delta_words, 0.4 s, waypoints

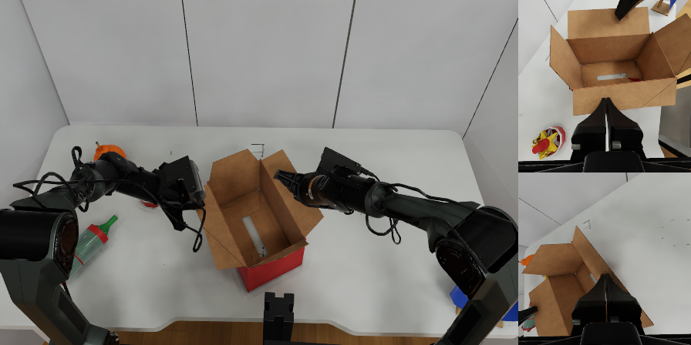R 92 822 588, -23 81 54, 88 41 -24, 0. L -133 823 558, 62 76 21, 30 1 -95, 0. Camera 980, 0 79 62, 100 0 0

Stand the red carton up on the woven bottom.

R right 7 down 7 away 1 tipright 1 L left 6 down 5 near 3 tipnear 1 ccw 1 tipleft 1
